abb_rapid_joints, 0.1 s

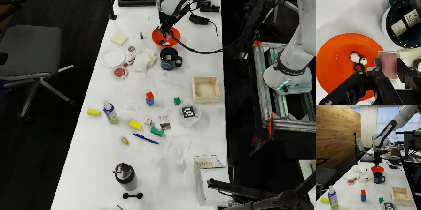R joints -17 36 -6 -107 8 139 4, 569 -232 155, -7 5 -100, 51 86 0, 28. Camera 520 697 1056, 5 -47 -88, -99 -11 1
MoveAbsJ [-16.7,36.1,-6.0,-106.9,7.6,138.6,3.9], vmax, fine, tool0;
g_MoveTo 27.6;

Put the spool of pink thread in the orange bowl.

MoveAbsJ [-19.1,40.0,-7.0,-101.3,9.8,137.8,6.3], vmax, fine, tool0;
g_MoveTo 0.0;
